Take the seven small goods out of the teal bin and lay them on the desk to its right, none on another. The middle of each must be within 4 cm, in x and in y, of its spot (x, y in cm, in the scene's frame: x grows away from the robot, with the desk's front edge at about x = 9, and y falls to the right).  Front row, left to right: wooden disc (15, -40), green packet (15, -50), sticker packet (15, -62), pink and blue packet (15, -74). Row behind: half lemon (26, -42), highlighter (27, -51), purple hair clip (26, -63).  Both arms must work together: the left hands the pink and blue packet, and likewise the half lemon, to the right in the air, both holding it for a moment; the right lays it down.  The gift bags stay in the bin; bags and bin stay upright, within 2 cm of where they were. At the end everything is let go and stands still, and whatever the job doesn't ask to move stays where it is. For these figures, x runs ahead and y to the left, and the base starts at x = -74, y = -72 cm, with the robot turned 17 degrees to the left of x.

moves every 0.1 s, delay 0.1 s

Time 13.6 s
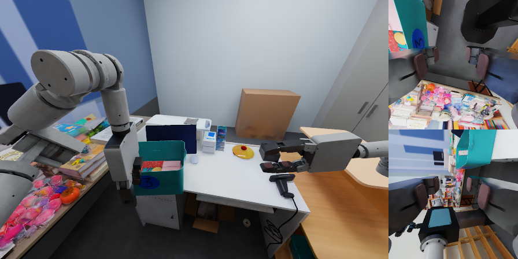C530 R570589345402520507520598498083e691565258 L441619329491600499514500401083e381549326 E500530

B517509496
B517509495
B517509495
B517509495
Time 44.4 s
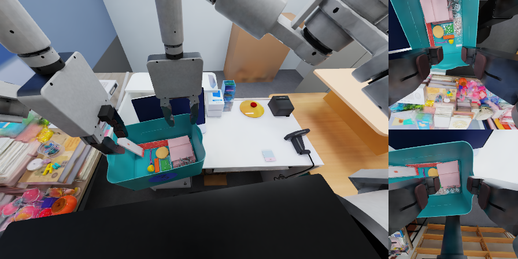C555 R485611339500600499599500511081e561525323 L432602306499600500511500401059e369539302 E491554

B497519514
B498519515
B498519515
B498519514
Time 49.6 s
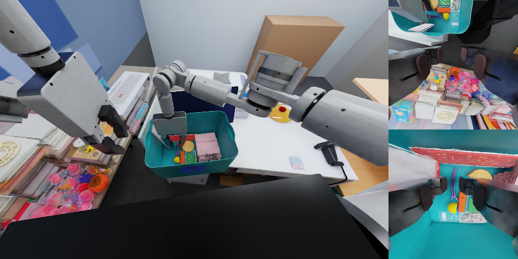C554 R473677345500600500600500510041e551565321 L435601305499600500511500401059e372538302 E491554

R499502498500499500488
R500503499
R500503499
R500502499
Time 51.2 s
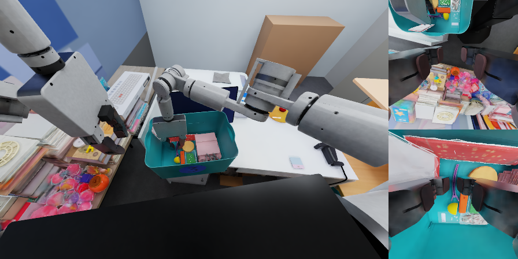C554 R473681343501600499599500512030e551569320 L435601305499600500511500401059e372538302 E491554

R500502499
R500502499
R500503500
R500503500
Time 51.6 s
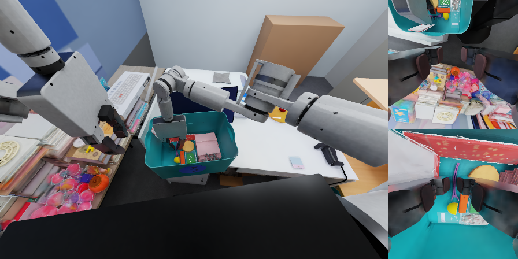C554 R473681342501600499599500512029e551570320 L435601305499600500511500401059e372538302 E491554

R500502499
R500502500
R500502500
Re501507500
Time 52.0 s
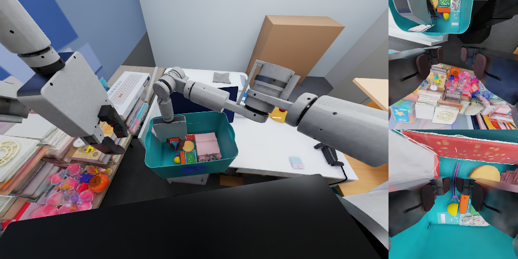C554 R472682342500600499599500512027e551570320 L435601305499600500511500401059e372538302 E491554

R500502500e501507500
R498502498
R500501500
R500501500
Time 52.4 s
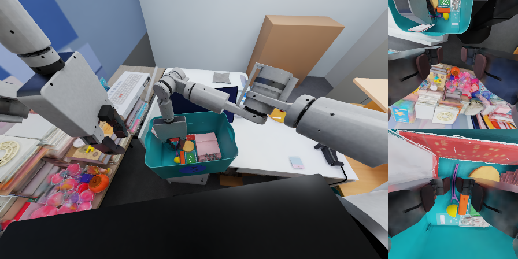C554 R473683343501600499599499512027e551572319 L435601305499600500511500401059e372538302 E491554

R500502500
hold
R500502499
R500502499
hold
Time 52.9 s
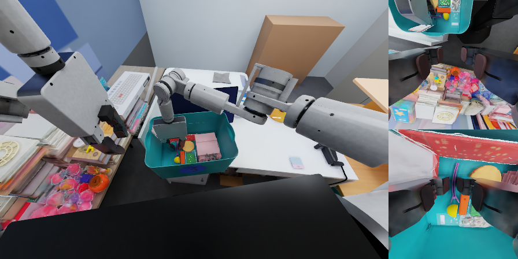C554 R473684342501600499599500512029e551572319 L435601305499600500511500401059e372538302 E491554

R500501500
R500502500
hold
R500501500e501506499
R500502500e501507499
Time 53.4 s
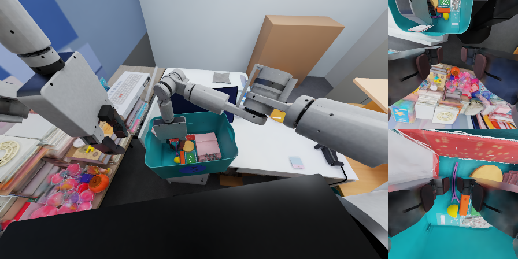C554 R473684343501600499599500512029e551573319 L435601306499600500511500401059e372538302 E491554

R500500500
R500500500
hold
hold
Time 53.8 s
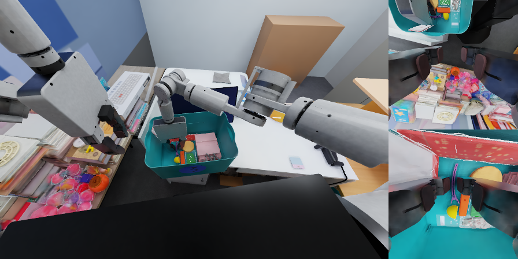C554 R473684343501600500599500513028e551574319 L435601306499600500511500401059e372538302 E491554

R500501500500500500490
R500502499500499501490
R500502499
hold
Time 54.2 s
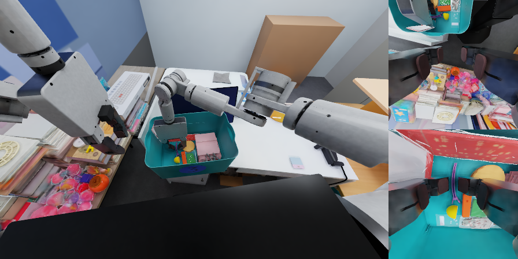C554 R473685342500600499599500513016e551575319 L435601306499600500511500401059e372538302 E491554

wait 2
R500498500
R500496500
R500493501
R500490501
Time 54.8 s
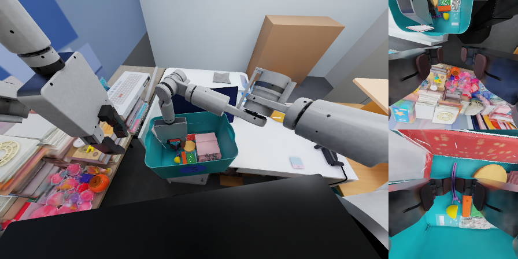C554 R473685342500600499599500514018e552575320 L435601306499600500511500401059e372538302 E491554

R500482500
R500476500
R499478501
R499482501
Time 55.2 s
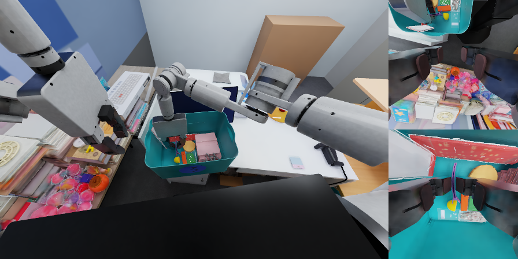C554 R473676342500600499599500514018e552571320 L435601306499600500511500401059e372538302 E491554

R500491501
R500498501
hold
hold
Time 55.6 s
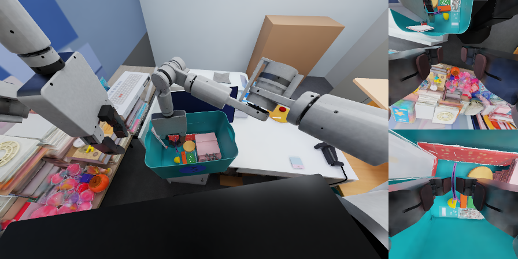C554 R473673342500600499599500514018e553569321 L435601306499600500511500401059e372538302 E491554

hold
R504487500
R508474500
R512461502
R515453502
R516448503
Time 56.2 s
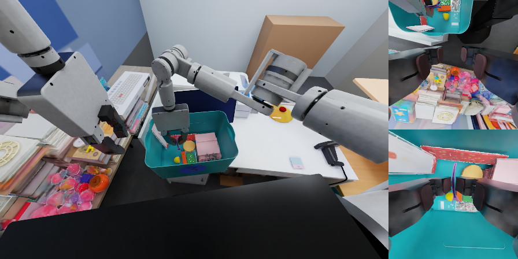C554 R477661342500600499599500514018e556565324 L435601306499600500511500401059e372538302 E491554

R517445503
R517444503
R517445503e511463505
R520446504e514463505
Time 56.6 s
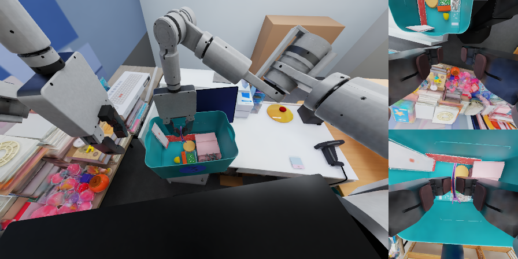C554 R485637342500600498599500514018e561554327 L435601306499600500511500401059e372538302 E491554

R525447505
R532453506
R537457506
R544466507
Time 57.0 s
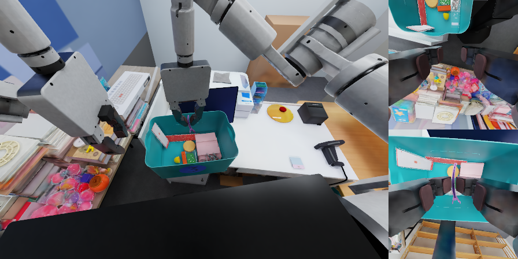C554 R497616343500600499599500514018e570542330 L435601306499600500511500401059e372538302 E491554

R550474508 Le503505502
R554484509e549494512 L511503505500499500500e511505505
R556492510e553497510 L523506509500498500500
R559498511 L533509514500497500500
